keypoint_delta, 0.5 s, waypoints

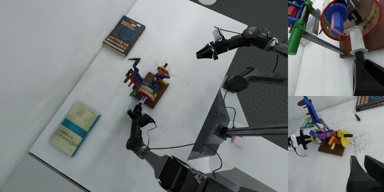R 281 674 399, -85 52 -10, 18 46 87, 19. L -31 819 151, 5 46 89, 60 69 -39, 15. Camera 876, 0 97 26, 100 0 0

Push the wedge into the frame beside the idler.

R500500500499498496501502504 L504498501491489506509509495
